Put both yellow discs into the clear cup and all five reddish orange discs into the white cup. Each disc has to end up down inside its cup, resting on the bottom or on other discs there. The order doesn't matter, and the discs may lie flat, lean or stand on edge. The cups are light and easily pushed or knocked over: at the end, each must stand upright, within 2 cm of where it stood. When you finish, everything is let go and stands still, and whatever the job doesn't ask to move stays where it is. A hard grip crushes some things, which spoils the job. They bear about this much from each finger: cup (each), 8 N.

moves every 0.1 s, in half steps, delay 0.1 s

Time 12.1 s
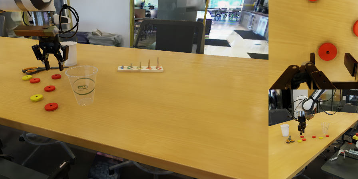C526 R419567431500600500400500508055e419434334

R499504504
R501504503
R501504503
R500522504
R499540504
R498548506
R499552508
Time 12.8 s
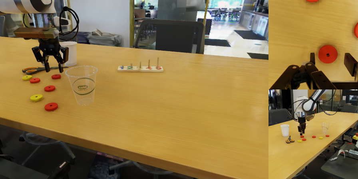C526 R419570431500600499400500508055e419434335

R498536510
R500520511
R500506511
R501498513
R501496513
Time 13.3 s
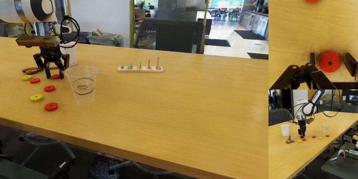C526 R419576430500600498400500508055e419437338

R500498511
R501498509503500499482
R500502506502500501482
R501502503500500500484
R499502502500500500494
